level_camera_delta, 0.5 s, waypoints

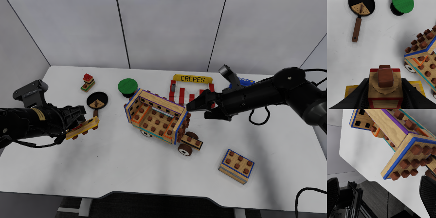R 102 456 303, -77 62 13, 64 75 18, 88. L -234 444 265, 17 83 53, 91 -34 24, 31. Camera 695, 0 83 56, 100 0 0

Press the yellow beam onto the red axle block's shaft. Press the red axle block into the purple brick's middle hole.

R499515498521478482501 L427498489512508528469
